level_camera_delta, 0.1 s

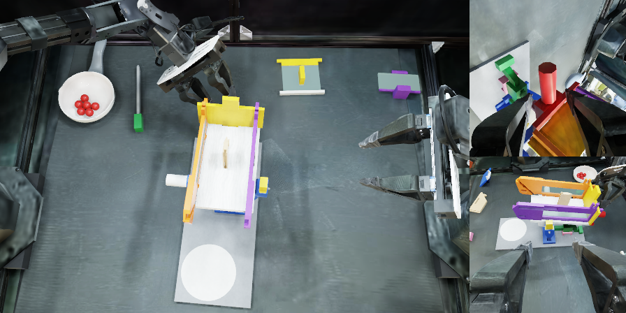R 173 563 197, -87 48 9, 11 0 99, 45. L -29 743 378, 65 62 -44, 71 -70 6, 37. Camera 868, -1 94 35, 100 1 0

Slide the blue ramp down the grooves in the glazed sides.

R500500500500500500501 L466473517500502501499
